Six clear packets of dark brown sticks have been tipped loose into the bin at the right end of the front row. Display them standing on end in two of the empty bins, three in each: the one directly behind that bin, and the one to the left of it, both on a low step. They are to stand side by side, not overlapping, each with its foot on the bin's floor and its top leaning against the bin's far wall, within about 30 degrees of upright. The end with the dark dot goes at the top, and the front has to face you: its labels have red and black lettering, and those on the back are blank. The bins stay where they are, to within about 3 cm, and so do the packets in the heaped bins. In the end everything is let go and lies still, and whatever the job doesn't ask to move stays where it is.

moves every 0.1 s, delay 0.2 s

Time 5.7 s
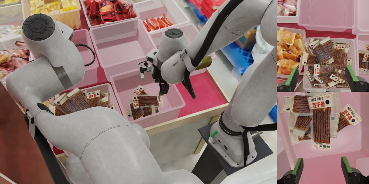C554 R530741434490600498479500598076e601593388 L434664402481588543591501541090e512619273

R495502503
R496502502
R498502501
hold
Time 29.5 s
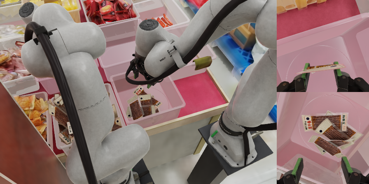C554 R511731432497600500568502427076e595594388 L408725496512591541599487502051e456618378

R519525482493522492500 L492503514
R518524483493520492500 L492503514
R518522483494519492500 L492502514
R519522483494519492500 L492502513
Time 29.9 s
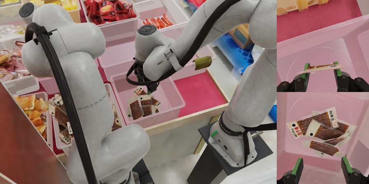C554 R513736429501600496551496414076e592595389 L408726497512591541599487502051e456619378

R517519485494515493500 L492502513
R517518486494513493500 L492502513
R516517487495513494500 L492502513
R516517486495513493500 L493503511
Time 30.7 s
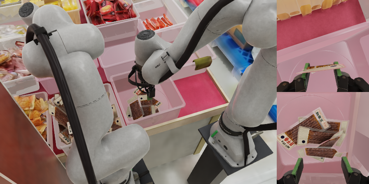C554 R515741426504600492532491406076e589595391 L406727500511590542599487502051e454621380

R514512489496507495500 L501498499
R514510490496505495500 L501498498
R513510490496504496500 L501499498
R513509491496504496500 L501499498
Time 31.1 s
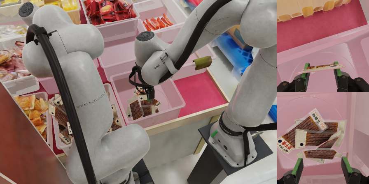C554 R516742425505600491528490404076e588596391 L405727500511590542599486503051e454622381

R514509491496504496500 L501499498
R512508493497503496500 L501499498
R508506495498502497500 L501499498
R503503498 L501499498
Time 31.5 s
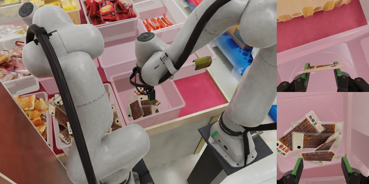C554 R518744423507599489525487404076e587596391 L405727500511590542599486503051e454622381

L501499498
L501499498
L501499498
L501499498
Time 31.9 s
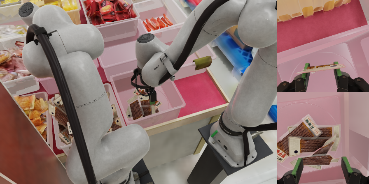C554 R520745423509599488524486404076e587596392 L406726500511590542599486503051e454622381

L502500498
L502500498
L501500498
L501500498
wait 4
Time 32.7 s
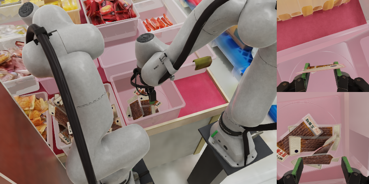C554 R519744423509599488524486404076e587596392 L406726500511590542599486503051e454621380

hold
R495503502500500502460 L500501502
R489505504500499504460 L500501503
R476511508501499508460 L499503505
R464517513501498512460 L499504507
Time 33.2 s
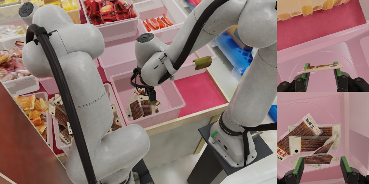C554 R518744423507599487524486404057e585597392 L406726500511590542599486503051e454621380

R467519512501498511460 L498504507
R465522515502498511461 L498506508
R462524517502498512472 L497507510
R457525519503498514482 L497508511
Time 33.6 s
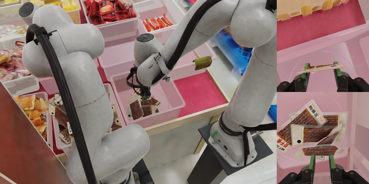C554 R508748425497599487525488404015e580599395 L406726500511590542599486503051e454621380

R467520516503498510492 L496508511
R468524515503498509500 L495508512
R467528515503498510500 L495509513
R468528515503498510500 L495508513
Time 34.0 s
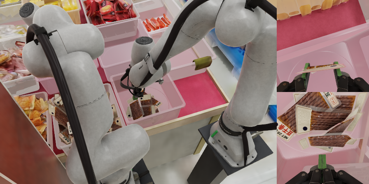C554 R500753427488598488526491404002e573603399 L407727500511590542599486503051e454621381

R473534513503499508498 L495508513
R479535512503499506498 L495507513
R483534510503499504498 L495506512
R488525509503499503498 L495506512
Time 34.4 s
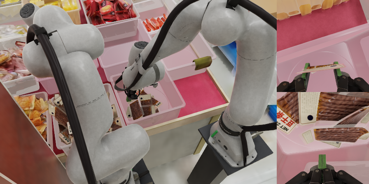C554 R491762429480597487527493404002e565609406 L406728500511590542599486503051e454622381

R491522508503499502498 L495505512
R494518508503499502498 L495505510
R496516508503499502498 L496504507
R497515508504499502498 L497502504
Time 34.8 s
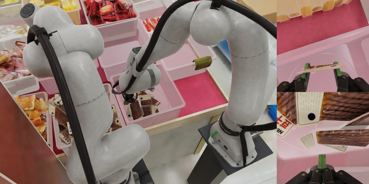C554 R489768429480597487527493404002e560614410 L406729502511590542599486503051e454624382

R498513508504499502498
R498512508504499502498
R498511508504499502498 L500499497
R499510508504499502498 L500499496
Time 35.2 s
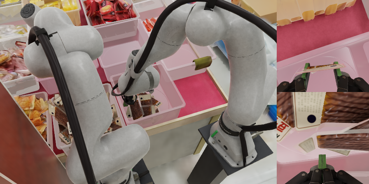C554 R488772429479597487527493404002e558616412 L405730504511590543599486503050e453625384

R499509508504499502498 L501499496
R500507508503499502498 L501499496
R500505508503499502498 L501499497
R500503508504499502498 L501499497
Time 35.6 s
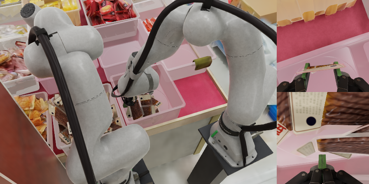C554 R488774429479597487527493404002e557618413 L405730504511590542599487503050e453625384

R500502508504499501498 L501499497
R500502507504499501498 L501499497
R500502507504499501498 L501499497
R501502506503499501498 L501499497
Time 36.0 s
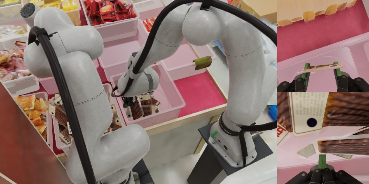C554 R488774429479597487527493404002e557618414 L405730504511590542599487503050e453625384

R501502504 L502499497
R501501502 L502499497
L502500497
L502500497
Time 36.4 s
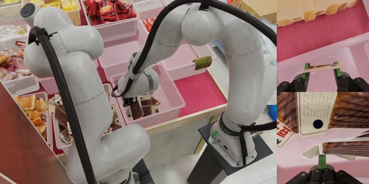C554 R488775431478597489528496404002e557619414 L405730504511590542599487503050e453625383

L501500498
hold
hold
hold
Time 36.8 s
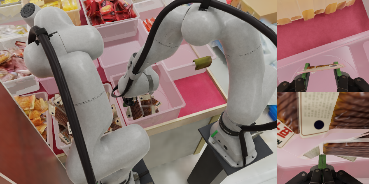C554 R488775431478597489528496404002e557619414 L405730503511590542599486503050e453625383

hold
R502499500 L500500500500501500516
R503499500 L500500500500501500516
R507498500 L500500500501501500516
R511497500 L499500500501501501510
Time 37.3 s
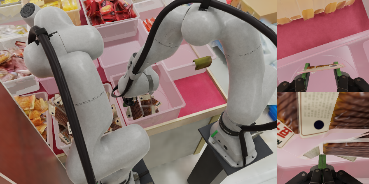C554 R488775431478597489528496404002e557619414 L405730503511590542599486503057e453625383

R515496500 L499499496
R519494501 L500498493
R520491501 L501493485
R522488501 L501488477
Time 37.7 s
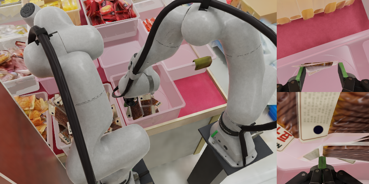C554 R490775431478597490528496404002e557619414 L406729503511590542599486503067e454624382

R522487501 L504479471501500501517
R522487500 L507471467501500500517
R520489499 L508472472502500500513
R520490499 L514468476502499500500
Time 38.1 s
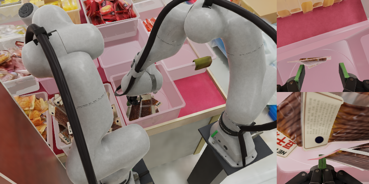C554 R494774433478597490528497404002e560617415 L406724495511591541599487504082e456618377

R520490499 L519465480501498499500
R519490498 L521466484501497498500
R519490499 L526464491500494496500
R519491498 L529464496499491495500
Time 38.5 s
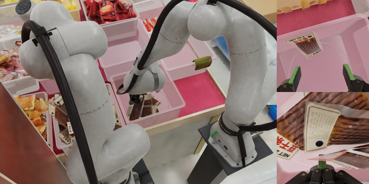C554 R497772433478597490528497404002e562615416 L410713490511590542599486505083e460610370

R518491498 L530465500499490495500
R516492498 L530466505498489495500
R514492498 L530467508498488495500
R513493498 L530468511498487494500
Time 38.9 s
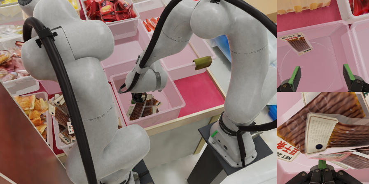C554 R499771433478597490528496404002e564614416 L420702491511590543597481515083e465605365

R512493498 L521478508499490496500
R510490497 L520477510499490496500
R508486497 L521475511498489495500
R508485497 L518479511498490496500
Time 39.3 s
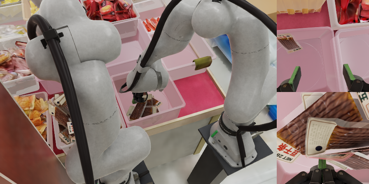C554 R500771434478597490528496404002e565614416 L427695493511590543594477524083e469603362

R506478496501497499498 L515480512499492497500
R505472495501495498498 L511483512499493497500
R505468494502489497498 L506489510499495498500
R506466493503485495498 L501493509500497499500
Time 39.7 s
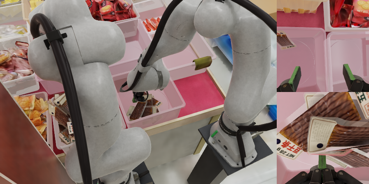C554 R500768434477597491530499405002e566611413 L433689495511590542591474532083e471602361

R509468494503482494498 L499496508
R511472494504480492498 L498498508
R514475494504478492498 L498498508
R515478494504478491498 L499498508
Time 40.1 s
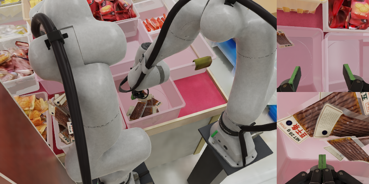C554 R499759434483598493550502413002e569606405 L434688495511590542590473534083e471602361

R516479494504478491540 L499498508
R516480493504477491540 L499500507
R516480493503477491540 L499502505
R517481492503476490540 L498503504
